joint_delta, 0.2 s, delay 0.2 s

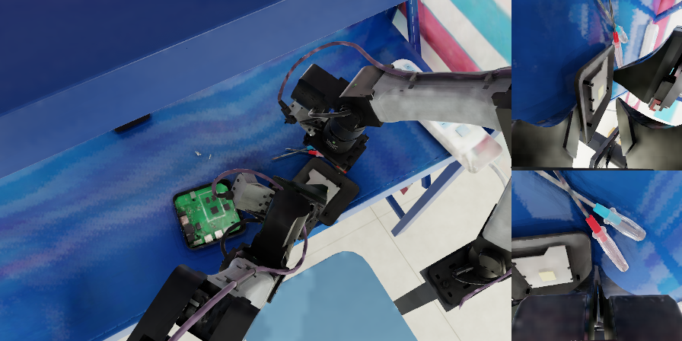R joints 25 104 64 -43 1 2, 275 -180 14, 12 5 -99, 40 -92 0, 0. L joints -58 111 44 35 -9 -84, 242 -100 30, 57 -64 -51, 19 -50 84, 43. Camera 14 144 841, 37 -20 -91, -47 -88 0

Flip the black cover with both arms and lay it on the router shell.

R500505497510497508500 L505512527475502488501
